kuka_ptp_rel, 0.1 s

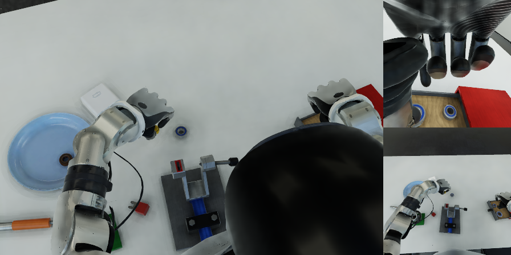R joints -2 -54 16 -18 -60 23 45, 283 -259 61, -2 -8 -100, -99 15 1, 30, tips -6 -69 136, -7 -113 134, 5 -76 88, 19 -80 85, 30 -85 75. L joints -40 24 -26 29 62 -33 -29, 358 54 44, -1 0 -100, 64 -77 -1, 12, tips 0 82 132, -3 108 132, 7 79 84, 22 81 85, 36 82 77. Camera -32 94 714, 48 -14 -86, -27 -96 0

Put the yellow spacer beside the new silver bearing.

R: GRIP(34.2)
L: PTP_REL {A1 -1.66, A2 -1.50, A3 -0.98, A4 2.10, A5 0.33, A6 -0.55, A7 0.86}
L: GRIP(0.0)
